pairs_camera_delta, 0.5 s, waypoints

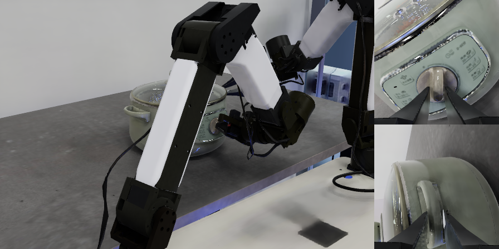R 100 -92 1220, -94 32 13, 34 88 33, 13. L 78 7 1041, -64 -4 76, 72 31 62, 14. Camera 457, 0 -94 -35

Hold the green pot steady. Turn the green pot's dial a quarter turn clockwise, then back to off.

R: position x=+0 y=+6 z=-1 rotation rx=-1.4 ry=+0.4 rz=-0.9 grip=-13 | L: position x=-1 y=+0 z=+2 rotation rx=-35.1 ry=-1.5 rz=+41.6 grip=-14
